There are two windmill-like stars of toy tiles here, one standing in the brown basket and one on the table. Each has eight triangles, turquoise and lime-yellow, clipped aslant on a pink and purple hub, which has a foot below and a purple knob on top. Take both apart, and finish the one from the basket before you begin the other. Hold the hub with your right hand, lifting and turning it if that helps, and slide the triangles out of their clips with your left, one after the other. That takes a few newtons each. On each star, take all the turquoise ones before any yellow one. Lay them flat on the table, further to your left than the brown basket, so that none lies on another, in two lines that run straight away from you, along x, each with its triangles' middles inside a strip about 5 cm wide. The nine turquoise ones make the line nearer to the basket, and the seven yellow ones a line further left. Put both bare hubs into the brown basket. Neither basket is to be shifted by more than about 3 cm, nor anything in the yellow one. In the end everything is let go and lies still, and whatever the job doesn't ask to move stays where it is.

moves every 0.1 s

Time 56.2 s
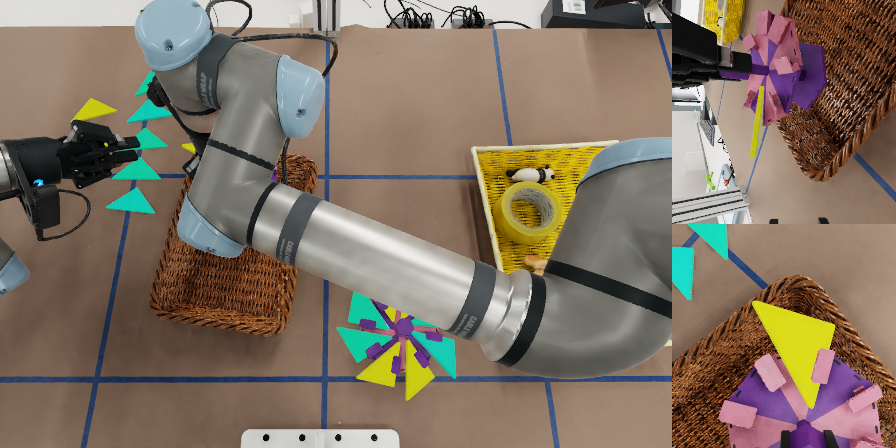C569 R458665337500600500574500567027 L418662347573551546457586472029

R502502500 L584495495503510498500
L570508505502507499500
L558516512501504499500
L542517513
L530515511
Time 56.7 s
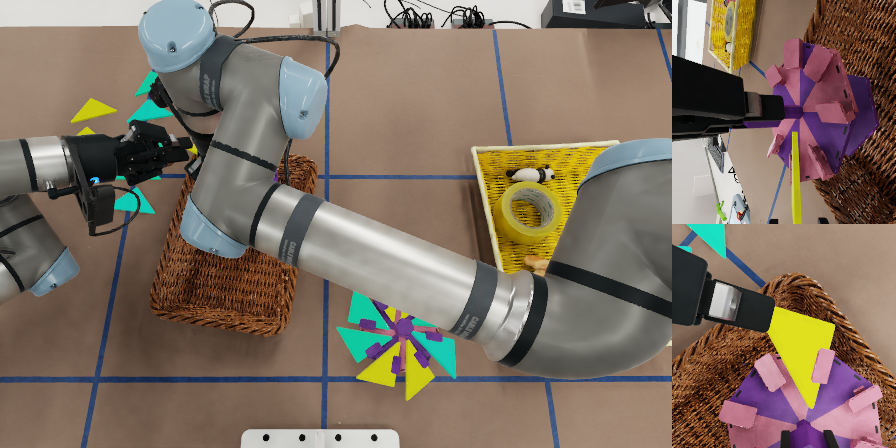C569 R458665337500600500574500567027 L438664348577549541457587477029

L518510508
L510506504
L505503502
L502501501
hold
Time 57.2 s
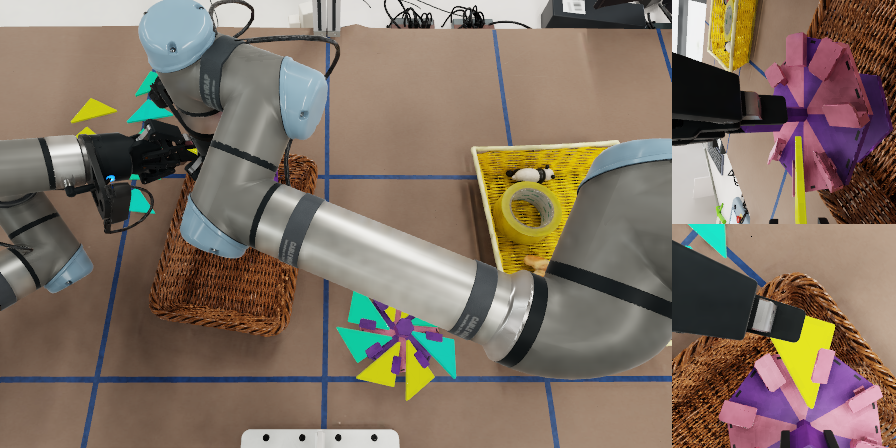C569 R458665337500600500574500567027 L442666349577549541457587477029

hold
hold
L500501500500500500470
L500501500500500500470
L499501500500500500470
L499501500
